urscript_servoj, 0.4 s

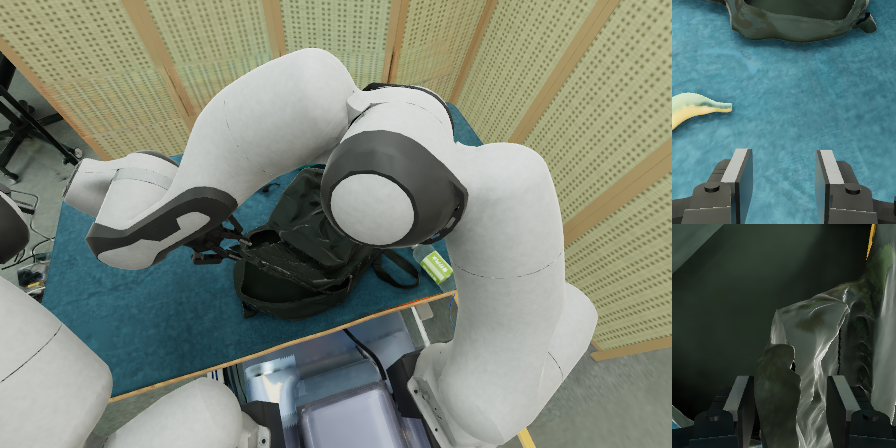R joints 24 35 35 -96 -31 91 -6, 374 140 161, -9 -54 -83, 53 -74 42, 32. L joints 22 40 30 -71 -40 62 108, 493 532 286, -18 -73 -66, -97 23 0, 28. Camera 0 8 808, 50 -14 -86, -27 -96 0
servoj([0.4159, 0.6152, 0.6088, -1.6742, -0.5370, 1.5889, -0.1074]) # right
rq_move(160) # right
servoj([0.3885, 0.6955, 0.5181, -1.2428, -0.6973, 1.0881, 1.8802]) # left
rq_move(171) # left

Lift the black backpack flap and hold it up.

servoj([0.3596, 0.5730, 0.6324, -1.6968, -0.4919, 1.6085, -0.1685]) # right
rq_move(255) # right
servoj([0.3882, 0.6951, 0.5179, -1.2445, -0.6973, 1.0879, 1.8802]) # left
rq_move(172) # left
